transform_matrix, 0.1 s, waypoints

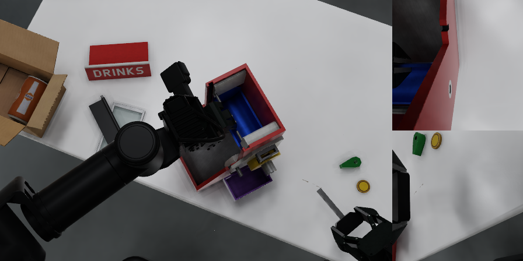R 404 -194 87, 29 56 -78, -89 45 -1, 60. L 483 117 117, 40 -30 -86, 69 -52 50, 6. Camera 217 66 1075, 23 11 -97, 42 -91 0
right matrix: -0.348 -0.891 0.293 0.404 -0.693 0.454 0.560 -0.194 -0.631 -0.008 -0.775 0.087; gripper: 0.060
left matrix: 0.604 0.689 0.401 0.483 0.797 -0.521 -0.305 0.117 -0.001 0.503 -0.864 0.117; gripper: 0.006

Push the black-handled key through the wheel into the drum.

right matrix: -0.377 -0.870 0.317 0.392 -0.677 0.493 0.546 -0.166 -0.631 -0.008 -0.775 0.097; gripper: 0.050
left matrix: 0.611 0.684 0.399 0.483 0.792 -0.528 -0.307 0.116 0.000 0.503 -0.864 0.117; gripper: 0.000
